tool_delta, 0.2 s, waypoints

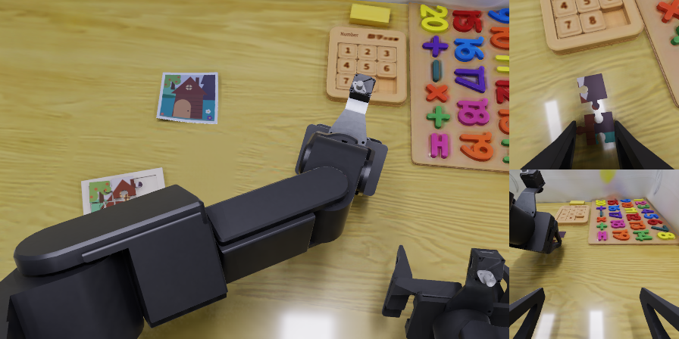R 218 682 262, 6 36 93, 100 3 -8, 100. L 124 745 441, 20 79 57, 94 0 -33, 39. Camera 760, 0 87 49, 100 0 0

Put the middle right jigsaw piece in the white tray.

R500500500500501500501 L512497491500500500495
